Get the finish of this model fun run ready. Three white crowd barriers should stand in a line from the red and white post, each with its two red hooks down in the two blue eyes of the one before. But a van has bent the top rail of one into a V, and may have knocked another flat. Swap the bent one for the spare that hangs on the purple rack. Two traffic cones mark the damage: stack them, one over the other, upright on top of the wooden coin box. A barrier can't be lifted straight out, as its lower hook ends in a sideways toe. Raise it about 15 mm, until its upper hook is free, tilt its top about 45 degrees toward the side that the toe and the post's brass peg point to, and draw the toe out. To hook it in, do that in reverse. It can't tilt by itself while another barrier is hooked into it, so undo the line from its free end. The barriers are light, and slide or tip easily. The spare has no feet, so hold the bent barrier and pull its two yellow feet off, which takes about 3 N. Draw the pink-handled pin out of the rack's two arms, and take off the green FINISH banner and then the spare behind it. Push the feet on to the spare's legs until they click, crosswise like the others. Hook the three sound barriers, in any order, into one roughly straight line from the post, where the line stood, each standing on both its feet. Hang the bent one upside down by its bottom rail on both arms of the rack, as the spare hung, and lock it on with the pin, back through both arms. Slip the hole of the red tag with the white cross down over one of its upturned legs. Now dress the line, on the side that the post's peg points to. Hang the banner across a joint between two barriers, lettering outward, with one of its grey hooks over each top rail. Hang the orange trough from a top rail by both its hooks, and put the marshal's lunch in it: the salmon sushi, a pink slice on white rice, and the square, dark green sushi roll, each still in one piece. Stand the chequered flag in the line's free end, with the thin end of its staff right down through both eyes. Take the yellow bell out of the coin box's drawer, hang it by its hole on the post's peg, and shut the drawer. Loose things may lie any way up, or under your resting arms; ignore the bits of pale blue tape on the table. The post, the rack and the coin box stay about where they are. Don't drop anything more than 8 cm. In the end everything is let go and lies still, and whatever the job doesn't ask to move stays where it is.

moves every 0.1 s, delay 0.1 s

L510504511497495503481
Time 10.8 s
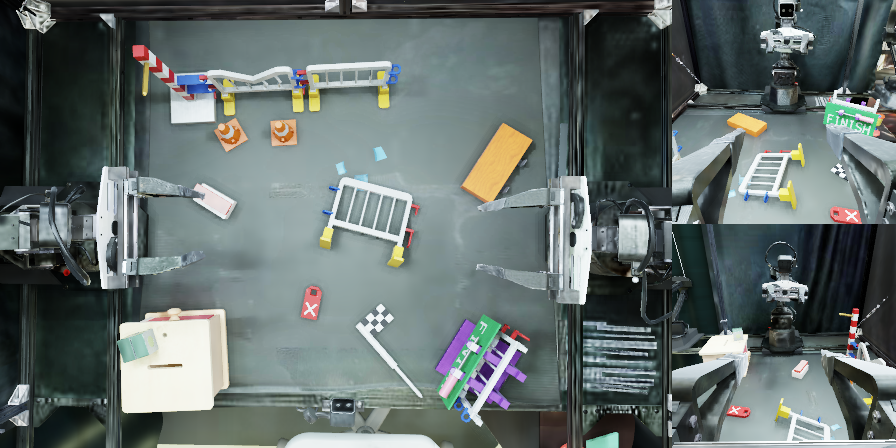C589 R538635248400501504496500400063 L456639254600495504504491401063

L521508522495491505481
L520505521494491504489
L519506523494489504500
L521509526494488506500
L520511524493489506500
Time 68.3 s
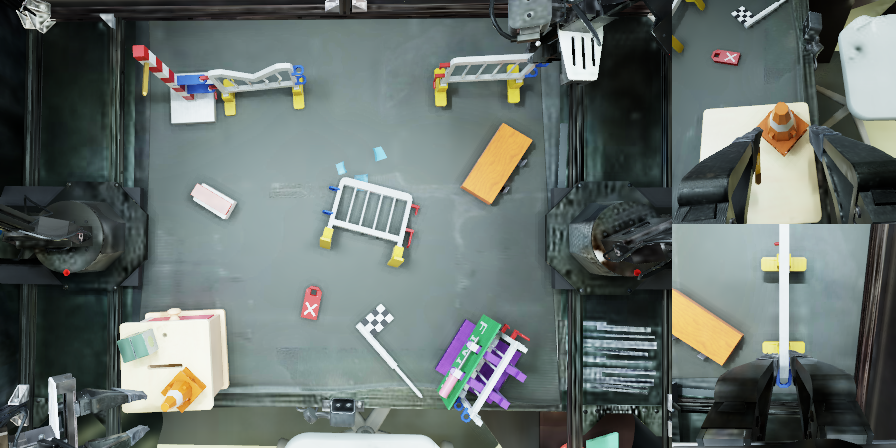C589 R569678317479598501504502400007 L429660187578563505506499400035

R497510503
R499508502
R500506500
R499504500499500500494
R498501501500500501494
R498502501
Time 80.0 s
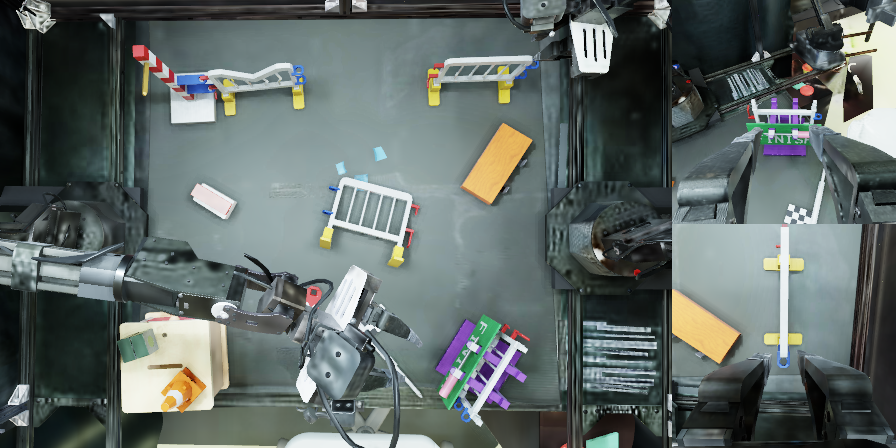C589 R571675319476597501504502400021 L522633215585534461458500409035

L502505528504499505500
L502510536505499507500
L502504528502498504500
L500502527502497504500
L498505529503498506500
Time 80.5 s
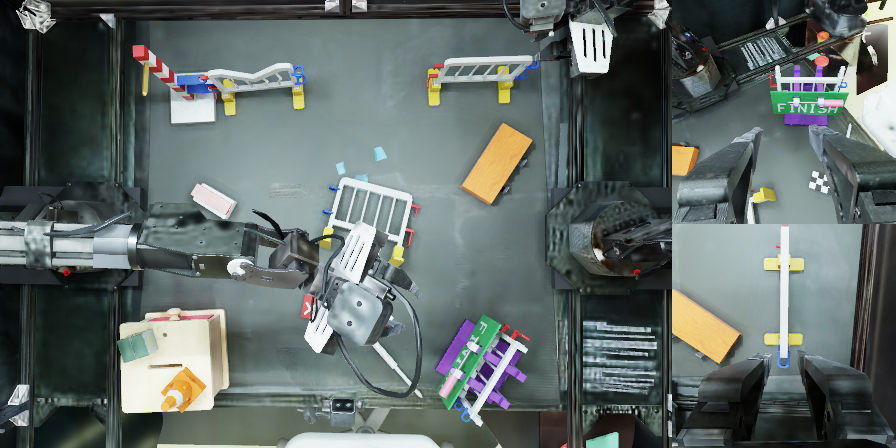C589 R570675319476597501504502400021 L523640227582546465459502409035

L498508535504498507500
L499503528502497505500
L497502527501497505500
L495505529502497506500
L494507536503496507500
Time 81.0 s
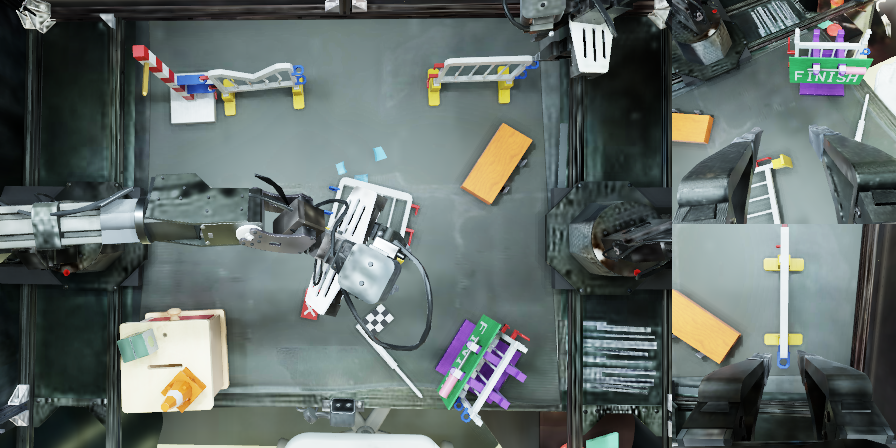C589 R570675319475597501504502400021 L521646239576557470461503408035

L496502527502497504500
L495501526501497504500
L493503528502496506500
L490505536503495508500
L494501526501496505500
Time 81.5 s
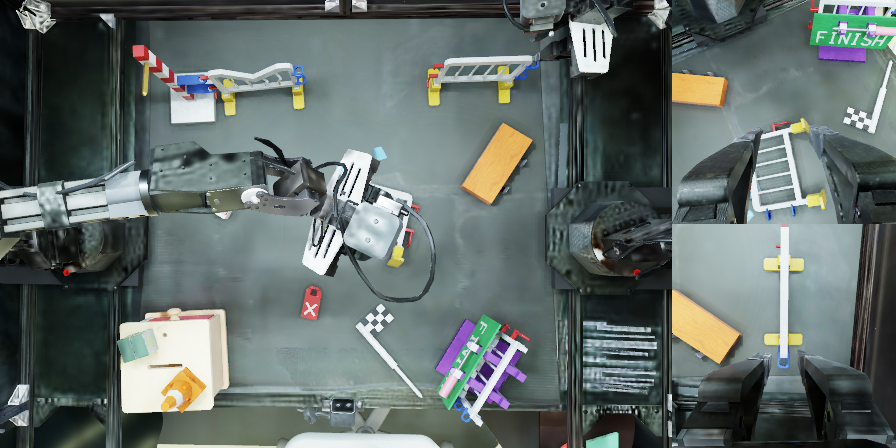C589 R570675319475597501504502400021 L518653252569568476464504407035

L492500525501496504500
L490502528501496506500
L487504535502495507500
L491500526501496504500
L489500524501496505500
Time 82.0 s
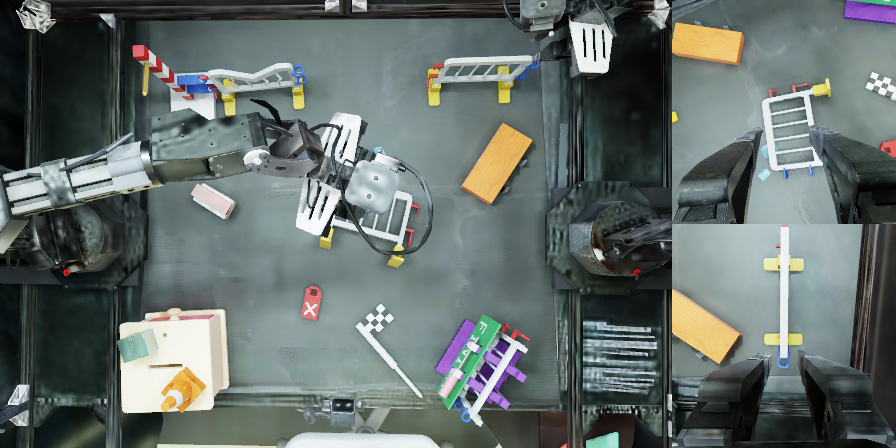C589 R570675319475597501504502400021 L513658265561577483469503405035

L487500526501495506500
L484503533501494508500
L489499525501495505500
L487500525501495505500
L484500526501495506500
